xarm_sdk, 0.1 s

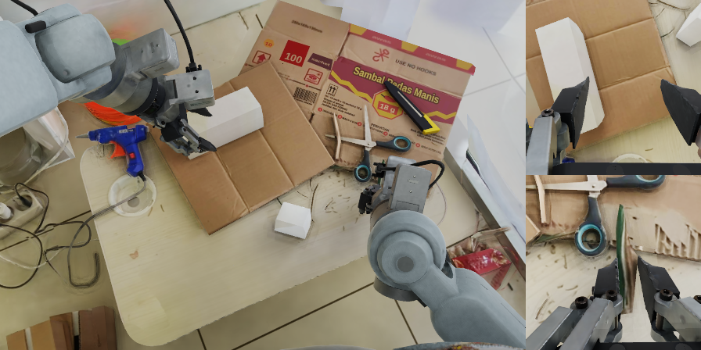R 416 -200 39, 53 -18 -83, -33 -95 -1, 16. L 506 81 163, 2 -45 -89, -100 -4 0, 58. Camera 131 47 982, 34 -4 -94, -13 -99 0
right.set_servo_cartesian([416.3, -199.6, 38.9, -179.5, -33.9, -19.3])
right.set_gripper_position(148)
left.set_servo_cartesian([505.7, 80.9, 162.8, 179.8, -26.6, -87.4])
left.set_gripper_position(538)

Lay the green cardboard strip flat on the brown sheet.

right.set_servo_cartesian([449.4, -191.7, 47.9, -179.0, -33.8, -14.8])
right.set_gripper_position(0)
left.set_servo_cartesian([505.7, 80.9, 162.8, 179.8, -26.6, -87.3])
left.set_gripper_position(548)
